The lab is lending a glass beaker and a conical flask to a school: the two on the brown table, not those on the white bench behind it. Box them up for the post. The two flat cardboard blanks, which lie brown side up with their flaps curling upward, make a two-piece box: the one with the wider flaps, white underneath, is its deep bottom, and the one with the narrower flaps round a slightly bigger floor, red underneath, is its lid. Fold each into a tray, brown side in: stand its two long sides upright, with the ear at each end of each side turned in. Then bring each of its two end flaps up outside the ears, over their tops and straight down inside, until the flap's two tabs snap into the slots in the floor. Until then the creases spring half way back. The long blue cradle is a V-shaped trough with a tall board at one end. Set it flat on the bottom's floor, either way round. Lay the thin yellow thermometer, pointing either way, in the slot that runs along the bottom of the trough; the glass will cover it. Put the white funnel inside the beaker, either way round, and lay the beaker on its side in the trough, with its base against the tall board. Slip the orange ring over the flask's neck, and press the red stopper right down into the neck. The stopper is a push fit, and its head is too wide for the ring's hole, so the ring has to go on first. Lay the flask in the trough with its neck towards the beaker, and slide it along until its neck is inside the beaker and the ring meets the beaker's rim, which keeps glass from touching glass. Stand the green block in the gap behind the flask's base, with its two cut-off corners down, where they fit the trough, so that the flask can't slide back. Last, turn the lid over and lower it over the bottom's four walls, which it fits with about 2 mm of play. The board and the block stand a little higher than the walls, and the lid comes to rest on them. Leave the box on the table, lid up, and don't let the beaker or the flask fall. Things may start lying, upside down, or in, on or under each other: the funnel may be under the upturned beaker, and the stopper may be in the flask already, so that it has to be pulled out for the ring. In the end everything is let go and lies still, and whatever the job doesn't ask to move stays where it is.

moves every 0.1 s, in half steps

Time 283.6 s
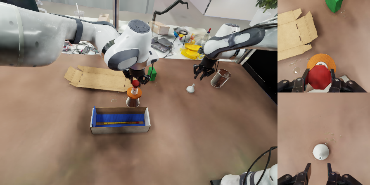C550 R616649417500600500599500485035e624524313 L510634379508597524595500467044e414545288

R497500495
R499500494
R501500496
R503498497
R503498497
R500498497
R500498497
R500496497
R500496497
R500496497
R500496497
R500496497
R500496497
hold
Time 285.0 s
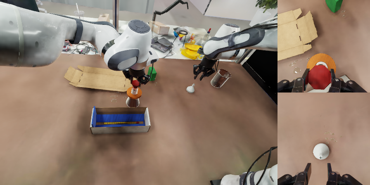C550 R616649417500600500599500485035e624523313 L510634379508597524595500467044e414544287

hold
hold
hold
hold
L500504500505500497490
L498510499511500496490
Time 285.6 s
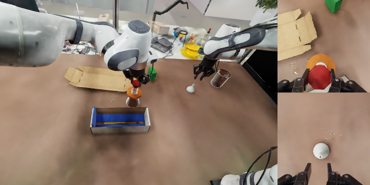C550 R616649417500600500599500485035e624523313 L510634379509596525594499467044e414544287

L496514499514500496490
L490518497517498496490
L487512497513496497490
L487504497508496499490
L487504497506494502490
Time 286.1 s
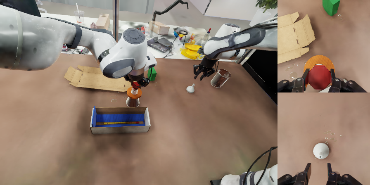C550 R616649417500600500599500485035e624523313 L511637379513594531594498465044e413542286

L489506501503494503490
L492506501503494503490
L495512503503496503490
L496514505504496501490
L496512505504496501490
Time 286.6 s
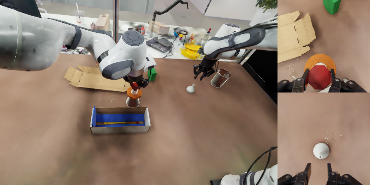C550 R616649417500600500599500485035e624523313 L510638378513594531594499465044e413541286

L498510506504496501490
L498506506504494501490
L498506506503494503490
L498506506503494503490
L499506504503496503490
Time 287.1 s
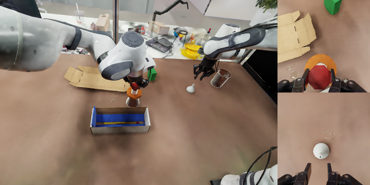C550 R616649417500600500599500485035e624523313 L509639379512594532594499466044e413541286

L499504504
L500504503
L500502503
L500502503
hold
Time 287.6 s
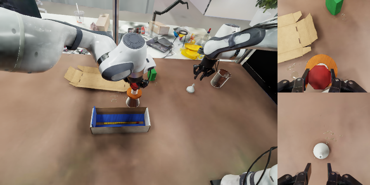C550 R616649417500600500599500485035e624523313 L509639379511594533595500467044e414541285

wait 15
L502508501
L502518501
L502524501
L502528501
L502528501
L500530500
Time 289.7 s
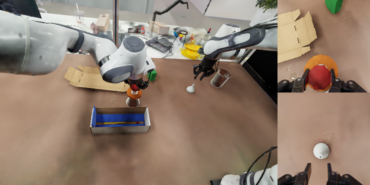C550 R616649417500600500599500485035e624523313 L510642379511594533594500467044e414543286

L500526500
L497524500
L497524500
L497524500
L496524499
L496524499
L496524499
L496524499
L496524499
L496524499
L496524499
L496524499
L496524499
L496524499
L496520499
L496514499
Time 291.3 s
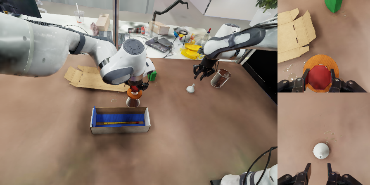C550 R616649417500600500599500485035e624523313 L510644379512594533594500466044e415544287

L496508499500498500520
L496504499500498500520
L492480491500498500520
L491456482500498500513
L488432474500498500505
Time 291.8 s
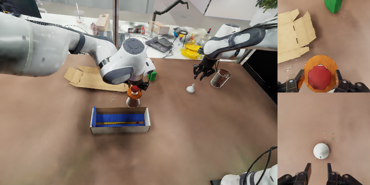C550 R616649417500600500599500485035e624523313 L510643379512594533594500466064e414543286

L482414465
L478432464
L474458463
L471484466495498503500
L474498468495498503500
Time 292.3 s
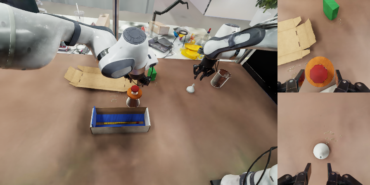C550 R616649417500600500599500485035e624523313 L511633378513593535594499466064e413539284

L475502471495496503500
L476500472495496503500
L479496475
L484498479
L490500484
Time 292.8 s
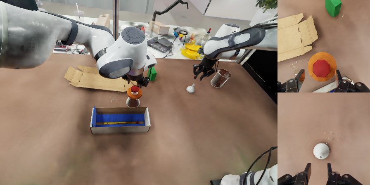C550 R616649417500600500599500485035e624523313 L508633376511594533595500467064e411537283

L495502491
L500504497
L502504501
L503504505
L503502505
L503502505
L503502505
L503502505
L503502505
L503502505
L503502505
L503502505
L506502505
L506502505
L506502505
L506500505
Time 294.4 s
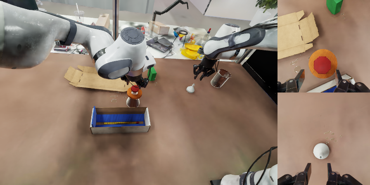C550 R616649417500600500599500485035e624523313 L507633374511594532595500468064e411536282

L505500504
L503500503
hold
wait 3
R500524503
R501544506
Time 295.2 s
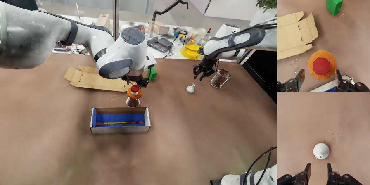C550 R616650416500600500599500485035e624524313 L508633375511594533595500468064e411536282

R502546507
R501552511
R500546513
R500542513
R500528513
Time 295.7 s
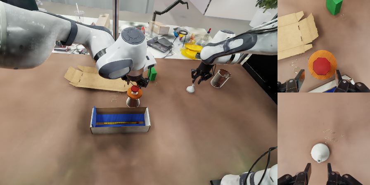C550 R616658416501600498599499485035e624527317 L508633375511594533595500468064e411536282

R500524513
R500520513
R500520513
R498522512
R498524512
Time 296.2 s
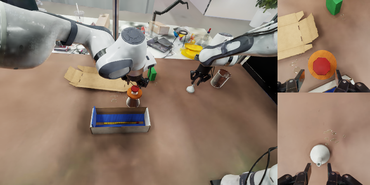C550 R616661416501600498599499485035e624528319 L508633375511594533595500468064e411536282

R498524512
R498518512
R498512512
R498506512
R498502512
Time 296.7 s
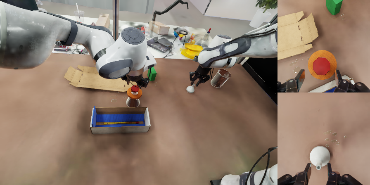C550 R616664417501600499599499485035e623529320 L508633375511594533595500468064e411536282

R499502507
R499502504
R499502502500500500465
R500500500500500500465
R500500500499500502467
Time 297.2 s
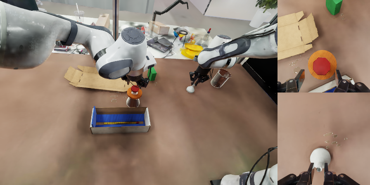C550 R616664418500600500599500485018e623530320 L508633375511594533595500468064e411536282

R500500500500500500477
R500500500500500500487
R500500500500500500489
R500500500500500500489
R500500500500500500489
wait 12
R503474500 L470494499497500500500
R504450501 L440488497496500502500
R507426501 L416482495493500502500
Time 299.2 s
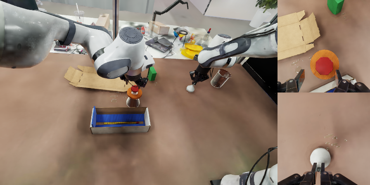C550 R616662419500600501599500485011e624529319 L505633376511594532595500468064e410535282

R518406497 L398474491490500502500
R529392493 L395470486490500502500
R538388492 L394470480490502502500
R533414488 L424478476492502501500
R540422492 L426480473492502501500
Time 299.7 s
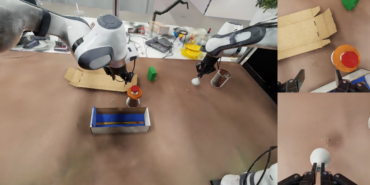C550 R620646422500600502599500484011e625524314 L487630377508596528595501468064e401527280

R548428495 L426480473492502501500
R557424500 L418480474490502502500
R548436498 L431482477492500501500
R553440502 L425478477492500501500
R557448503 L420478475490502502500
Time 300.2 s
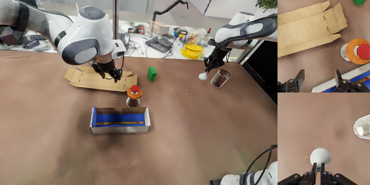C550 R630636425501600502599499485011e628523312 L474627376508597524595500468064e394522277

R563448508 L410476474490502502500
R575452513 L404474475489502504500
R581454518 L400474474489500504500
R585460523 L401472472488500505500
R560474518495500503490 L428478471489502504500
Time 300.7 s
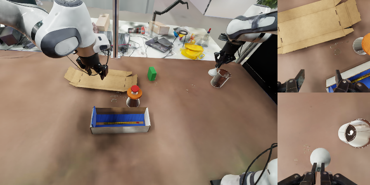C550 R645627428502600502599499485011e632523313 L458624376507598520595500468064e387517273

R559480523495500503490 L426478473489502504500
R562482525495500503490 L422478472489502504500
R571478530 L411476473488502505500
R580480532 L401474475488500505500
R581484534 L397472477488500505500
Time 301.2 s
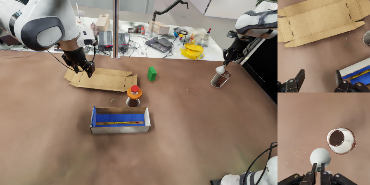C550 R658624433502600501599499484011e636527317 L443621375505599515595500468064e382514269

R578488534 L397472477488500505500
R574512533 L401472475489502504500
R571532533 L405474476487502503500
R570550535 L408474476487502503500
R552544528 L431478477489502504500
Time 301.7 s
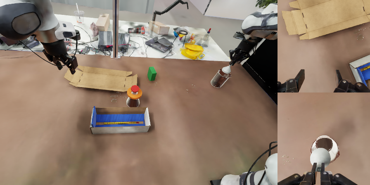C550 R673628438501600501599499484011e641534323 L425618374503599510595500468064e376511264

R530528520 L430478478489502504500
R510508513 L425478477489502504500
R498494509 L420476478489500504500
R495486503 L433480481490500502500
R494486501 L443480481490500502500
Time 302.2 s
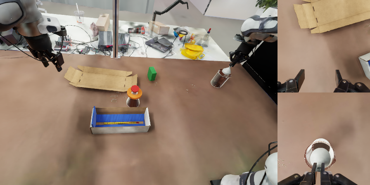C550 R676631440501600501599499484011e643538326 L411615373501600505595500469064e373510262

R496492499 L454482480492502501500
L458484481492502501500
L463484482493502502500
R500504500 L467486483493502502500
L473486483493502502500
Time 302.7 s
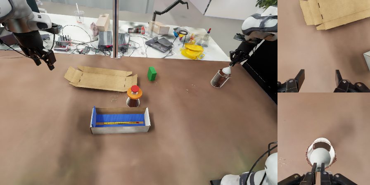C550 R675630440500600500599500485011e643539326 L404614373501600503595500468064e372509260

L477486484493502502500
L477488484493500502500
L479488485493500502500
L477486487493500502500
L485488487
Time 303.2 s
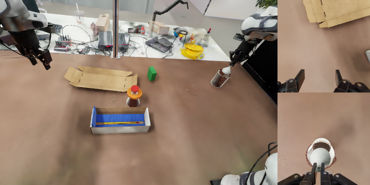C550 R676630440500600500599500485011e642539327 L400613372500600502595500469064e371509260

L489488488
L495488488
L496488489
L496488489
L498490493
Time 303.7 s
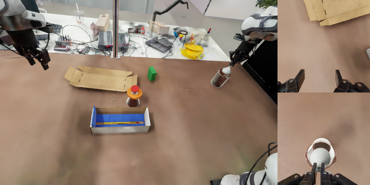C550 R676630440500600500599500485011e642539327 L399613371500600500595500469064e371509259

L500492497
L502494501
L503498503
L503500505
L502502504
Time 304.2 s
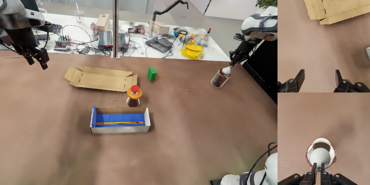C550 R676630440500600500599500485011e642539327 L399611370500600500595500468064e370509259

L502502504
L502504504
L502504504
L500504503
L500504503
L500504503
L500502503
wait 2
